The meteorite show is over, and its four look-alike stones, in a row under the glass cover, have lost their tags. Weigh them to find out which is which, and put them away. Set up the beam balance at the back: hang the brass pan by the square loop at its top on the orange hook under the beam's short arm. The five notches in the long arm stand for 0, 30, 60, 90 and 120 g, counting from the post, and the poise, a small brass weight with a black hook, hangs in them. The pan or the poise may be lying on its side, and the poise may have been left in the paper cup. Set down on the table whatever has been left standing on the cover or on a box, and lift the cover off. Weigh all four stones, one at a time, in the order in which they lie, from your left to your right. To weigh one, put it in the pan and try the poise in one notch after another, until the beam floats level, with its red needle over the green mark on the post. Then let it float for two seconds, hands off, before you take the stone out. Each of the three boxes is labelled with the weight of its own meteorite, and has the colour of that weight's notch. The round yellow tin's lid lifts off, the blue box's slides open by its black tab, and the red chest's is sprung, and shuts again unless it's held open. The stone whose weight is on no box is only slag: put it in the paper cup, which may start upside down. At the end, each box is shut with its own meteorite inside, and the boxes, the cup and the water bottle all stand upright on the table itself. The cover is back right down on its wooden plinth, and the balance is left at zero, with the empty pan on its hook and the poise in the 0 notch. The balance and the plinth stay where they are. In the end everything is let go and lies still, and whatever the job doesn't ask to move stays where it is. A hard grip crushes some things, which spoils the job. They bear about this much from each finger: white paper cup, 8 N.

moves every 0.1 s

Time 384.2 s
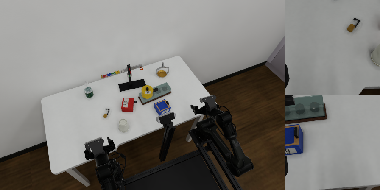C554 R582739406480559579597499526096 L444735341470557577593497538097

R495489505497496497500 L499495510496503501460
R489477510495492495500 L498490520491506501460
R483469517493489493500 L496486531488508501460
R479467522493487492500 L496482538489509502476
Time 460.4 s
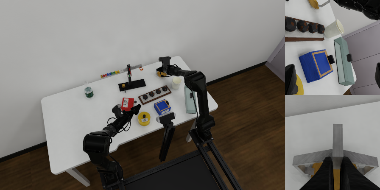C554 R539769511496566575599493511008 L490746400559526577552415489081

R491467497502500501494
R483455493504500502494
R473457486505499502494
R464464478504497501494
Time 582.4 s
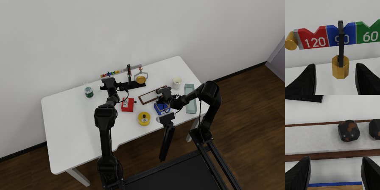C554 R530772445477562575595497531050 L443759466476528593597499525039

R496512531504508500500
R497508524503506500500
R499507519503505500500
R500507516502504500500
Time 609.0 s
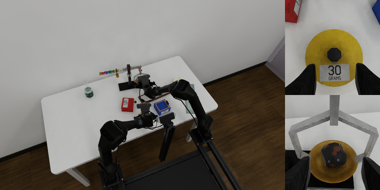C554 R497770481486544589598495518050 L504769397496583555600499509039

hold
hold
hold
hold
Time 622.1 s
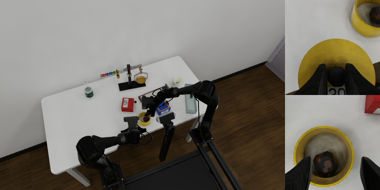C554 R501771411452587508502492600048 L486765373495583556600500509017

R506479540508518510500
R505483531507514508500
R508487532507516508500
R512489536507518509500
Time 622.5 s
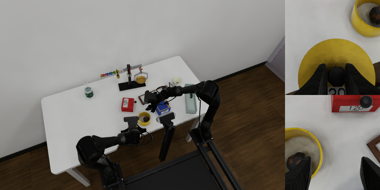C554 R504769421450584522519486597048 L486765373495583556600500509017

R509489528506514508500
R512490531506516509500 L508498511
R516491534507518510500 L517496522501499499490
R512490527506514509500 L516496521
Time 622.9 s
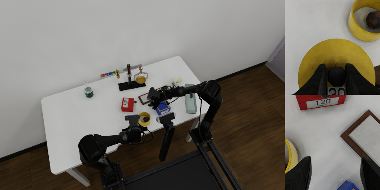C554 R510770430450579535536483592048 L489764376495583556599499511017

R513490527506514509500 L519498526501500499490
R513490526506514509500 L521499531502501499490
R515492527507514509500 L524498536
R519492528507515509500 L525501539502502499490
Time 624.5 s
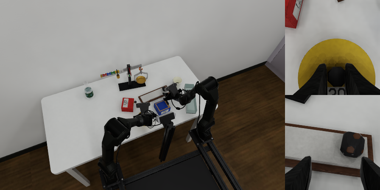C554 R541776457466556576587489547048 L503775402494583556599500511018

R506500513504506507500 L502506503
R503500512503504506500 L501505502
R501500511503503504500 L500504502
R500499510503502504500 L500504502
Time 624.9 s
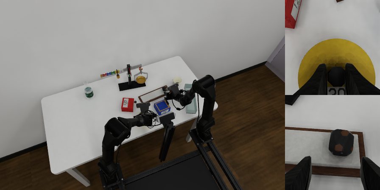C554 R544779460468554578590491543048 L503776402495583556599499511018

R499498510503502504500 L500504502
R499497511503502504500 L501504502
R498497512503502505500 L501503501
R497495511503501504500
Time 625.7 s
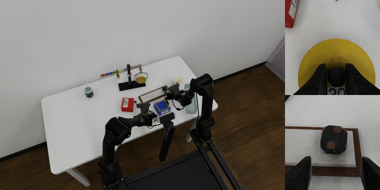C554 R545781462470554579591493540048 L503777402495583556600500510018

R495491506503500503500
R496492505503500502500
R497494503
R498496502
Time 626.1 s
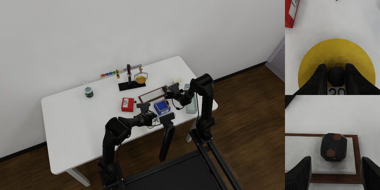C554 R544780463469552580592494539048 L503777402495583556600500510018

R499497501
R500498501
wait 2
R495504508 L500500501
R492508514 L500501501
R492511514
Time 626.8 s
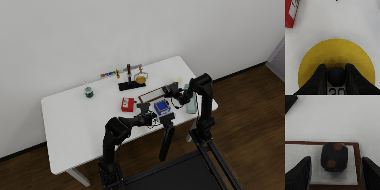C554 R542780466469550581592494539048 L503777403495583556600500510018

R494514512 L500502500
R495514510
R495513509 L500502500
R497511505 L500502500
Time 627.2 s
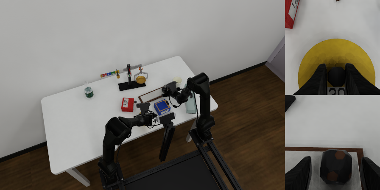C554 R540782470469549581592494539048 L503777403495583556599499510018

R497510504 L500502500
R497510504 L499502500
R497511505 L499502500
R498511504 L500502499
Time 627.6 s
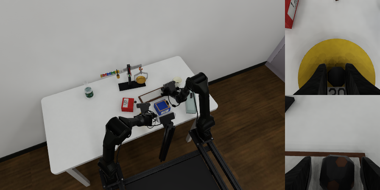C554 R539783472468549581592494539048 L504778403495583556600499510018

R500510501 L500504499
R501508499 L499505499
R501508498 L499504499
R501508498 L498503499
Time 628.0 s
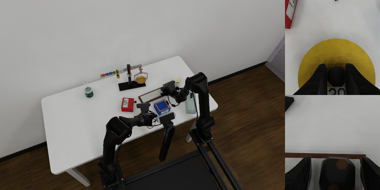C554 R539784473468549581592494539048 L504778403495583556599499510018

R501508498 L498502498
R501506498 L498502498
R501504498499499500475 L498502498
R501502499499499500475 L498502498
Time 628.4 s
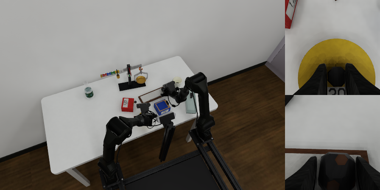C554 R539785472468550580592494540035 L504778403495583556600499510018

R501501499500500500487 L499502498
R500501499500500500490
R500501499500500500490
R501501499500500500490
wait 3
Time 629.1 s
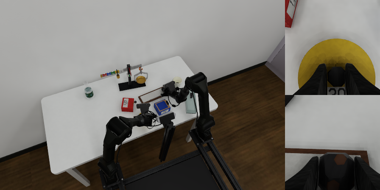C554 R539785472468550580591494540033 L503779403495583556599499510018

hold
R500489499 L500500500500501500519
R500476500 L500500500500501500519
R493466506503502501490 L499500500500500500514
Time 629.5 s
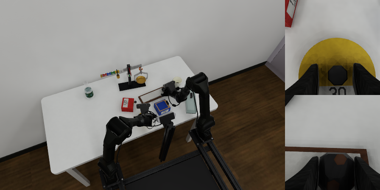C554 R539784472468552579591494540033 L503779403495583556600499510034

R485458515507503502490
R480457520510504503490
R473457522511504503490
R468459521511505503490
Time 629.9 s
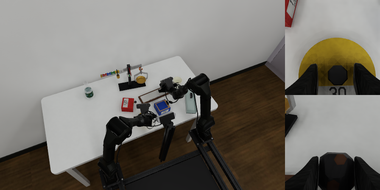C554 R533775476471547584593493536033 L503779403495583556600499510035

R465461519511506502490
R461466514508507502490 L501495497
R459473510506507502490 L501490493
R458479506503507502490 L501487491
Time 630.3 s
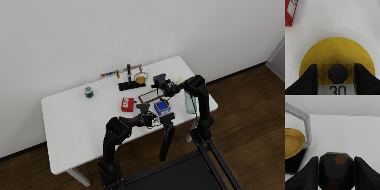C554 R521767481477540589595491529033 L503778402495583556600499510035

R457486501501506502490 L501484490
R456491497499506502490 L501485490
R456494494498505502490 L500486490
R457500495496506502490 L499490492
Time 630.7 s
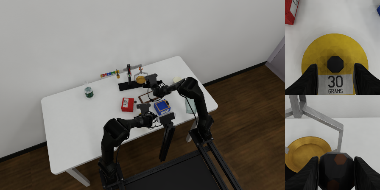C554 R508767480483541589597492522033 L504774400496583556600499510035

R458505497495506503490 L499493495
R466504499496505503490 L499496497
R476504512498503502490 L499497497
R484504525 L500496497
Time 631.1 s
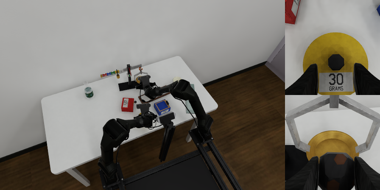C554 R498772480487546588598494518033 L504774399496583556600499510035

R487503531 L500496497
R490503533 L500497498
R490501529 L500498499
R490499525
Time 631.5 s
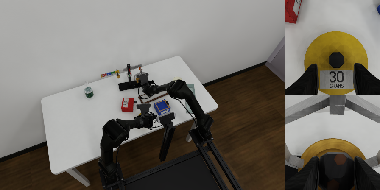C554 R496778490488546588598494517033 L504773399495583556599499510035

R492494517
R493491510
R494488505502499502490
R494487503502499502490
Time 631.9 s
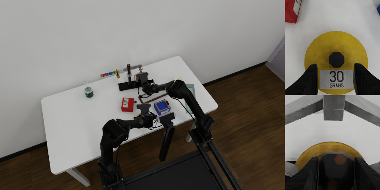C554 R496779492488546588598494517033 L504773399495583556599499510035

R494491503502499502490
R494495503
R494499503
R495502502
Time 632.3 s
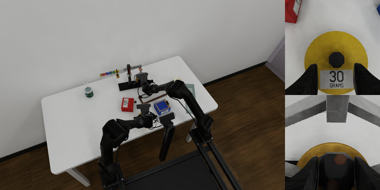C554 R495780493488546588598494517033 L504773399495583556599499510035

R496499502
R496495502
R496492503502499502518
R497491503502499502518
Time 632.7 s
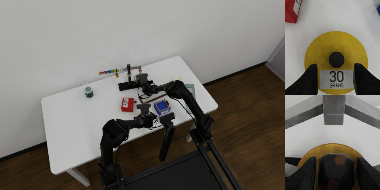C554 R495782493487546588598494518043 L504773399495583556599499510035

R497491502502499502513
R498492502
R498493502
R499495501
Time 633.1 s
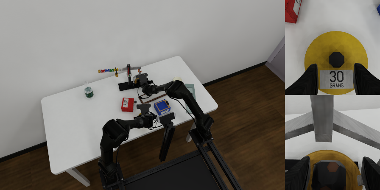C554 R494781493486545588598495518050 L504773399495583556599499510035

R499495501
R499490501
R500485500
R502484491
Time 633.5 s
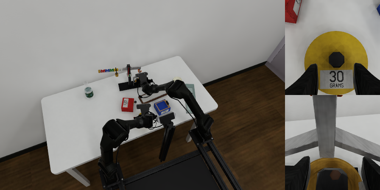C554 R494777493485544589598496518050 L504773399495583556599499510035

R504487483
R506492477
R506496476
R505497479
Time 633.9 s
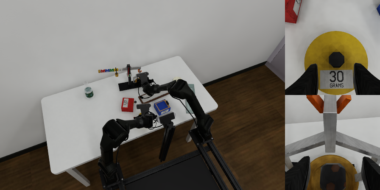C554 R495772488485543589598495519050 L504773399495583556599499510035

R505498483
R504500488
R504501489
R504502489
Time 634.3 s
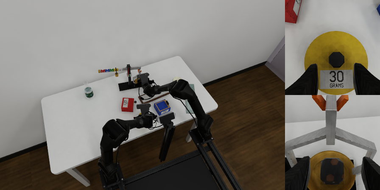C554 R496771485485543589598495519050 L504773399495583556599499510035

R505501488
R504501488
R504500488
R503502491
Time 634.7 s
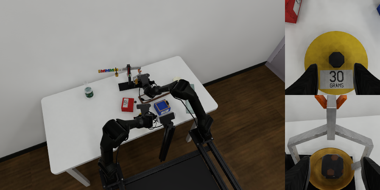C554 R496769482485543589598496519050 L504773399495583556599499510035

R503503494
R503505496
R503505496
R503505496
R503504496
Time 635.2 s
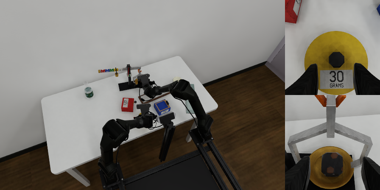C554 R497770481485544589598495519050 L504773399495583556599499510035

R502503497
R501502498
hold
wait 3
R504490490499499500500
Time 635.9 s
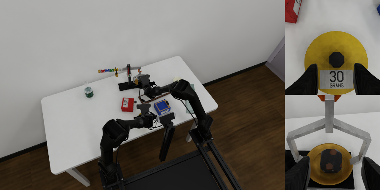C554 R497770480486544589598495518050 L504773399495583556599499510035

R508480480499497500500
R511470476500497501500
R512465478501496502500
R513465481502497503500
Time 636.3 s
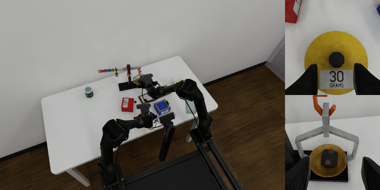C554 R501760474483543588598498520050 L504773399495583556599499510035

R514463488502498504500
R514462493503499505500
R514461496503499506500
R515462502503501507500
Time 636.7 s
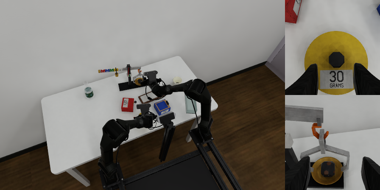C554 R506746471480538590598504520050 L504773399495583556599499510035

R516463506503502507500
R517464510504502507500
R523462519504505507500 L509488504500503496500
R527459527505507508500 L518477508500505492500
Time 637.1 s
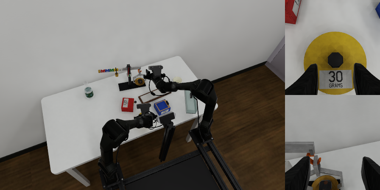C554 R513733474481532593598512516050 L505771399496583556600498509035

R528472534504508506500 L524475509499509489500
R526486537503509503500 L525480507497511487500
R523499535501508501500 L523487505496512488500
R518515532499507497500 L521490506498512488500
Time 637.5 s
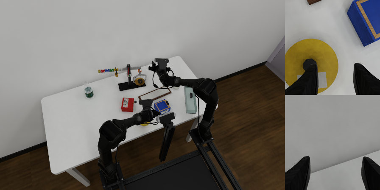C554 R523727485491528596599517505050 L511765400512585552599487499035

R514529529496506495500 L520491509500512487500
R512537526495505493500 L520491511501512487500
R512541522494505493500 L516489519505511487500
R512543519494504493500 L512487526508509487500
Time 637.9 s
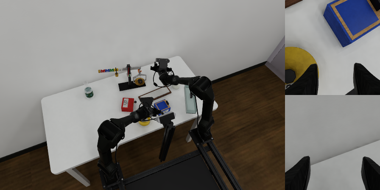C554 R528738492499533594599511497050 L516763402529582549596474487035

R511543517494504492500 L509487531511507488500
R510538513495503493500 L500488537514503491500
R508531511496502494500 L493490542516500493500
R507526509497502495500 L488491544516498494500
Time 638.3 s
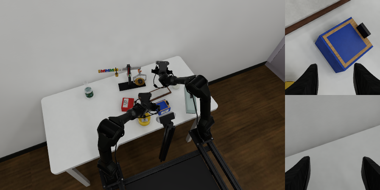C554 R531749495505539592600504493050 L516759413539572558592467480035

R504517507498501496500 L483492544517497496500
R502510506 L480492544517496497500
R501505505 L478491544518496498500
R501503505 L484493533513496499500
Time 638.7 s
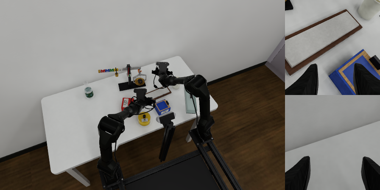C554 R532752495506540591600502492050 L510758425539560570592467477035

R500503505 L480494531512495500500
R500504505 L476494533512494501500
R500503504 L470494537514492502500
R500502502 L475496530511493501500
